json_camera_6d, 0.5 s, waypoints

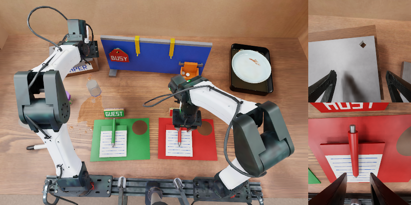R 113 101 769, -2 62 79, 100 6 -3, 35. L -307 -231 865, -26 -24 94, 97 -12 23, 75. Camera 799, 1 -45 -89
{"right": {"position": [0.113, 0.101, 0.769], "rotation": [0.069, -0.784, 0.617, 0.997, 0.065, -0.030], "gripper": 0.035}, "left": {"position": [-0.307, -0.231, 0.865], "rotation": [-0.056, -0.963, -0.264, 0.965, -0.120, 0.232], "gripper": 0.075}}

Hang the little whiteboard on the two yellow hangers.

{"right": {"position": [0.109, 0.079, 0.748], "rotation": [0.071, -0.800, 0.596, 0.997, 0.082, -0.008], "gripper": 0.035}, "left": {"position": [-0.307, -0.230, 0.871], "rotation": [-0.058, -0.963, -0.262, 0.965, -0.122, 0.231], "gripper": 0.076}}
